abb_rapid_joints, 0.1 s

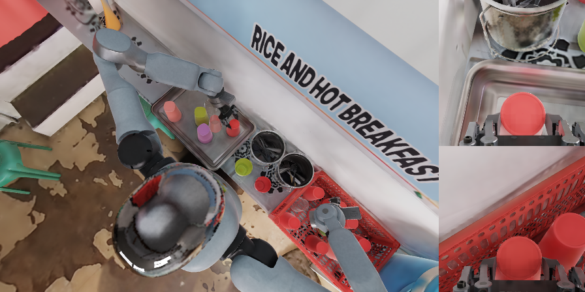R joints 71 25 -146 126 143 21 51, 396 -446 123, 44 -36 -82, -64 -77 -1, 52. L joints 149 22 -85 -114 -47 28 35, 365 157 99, 5 -46 -89, -99 -10 0, 51. Camera 67 -34 1142, 16 16 -98, 69 -73 -1
T_ROB_R: MoveAbsJ [70.9,25.3,-145.6,125.5,143.2,21.0,50.9], vmax, fine, tool0;
T_ROB_R: g_MoveTo 51.8;
T_ROB_L: MoveAbsJ [149.3,22.1,-84.6,-113.7,-46.7,27.7,35.4], vmax, fine, tool0;
T_ROB_L: g_MoveTo 50.7;

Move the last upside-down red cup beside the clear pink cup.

T_ROB_R: MoveAbsJ [64.3,25.0,-142.1,123.8,141.6,22.7,50.2], vmax, fine, tool0;
T_ROB_R: g_MoveTo 49.4;
T_ROB_L: MoveAbsJ [148.9,22.1,-84.2,-113.7,-46.8,27.6,35.2], vmax, fine, tool0;
T_ROB_L: g_MoveTo 48.6;
